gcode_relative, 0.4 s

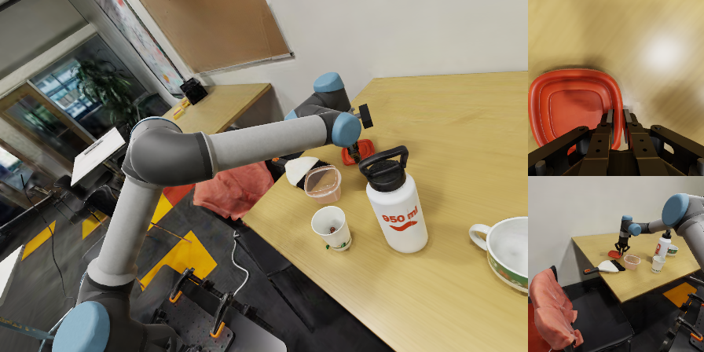R 780 -262 30, -1 0 -100, -91 -41 0, 10. Camera 184 -628 628, 46 69 -56, 48 -73 -50

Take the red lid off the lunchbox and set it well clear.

G91 G1 X-1.1 Y-0.2 Z-0.8 A0.1 B0.1 C0.0 S2.5
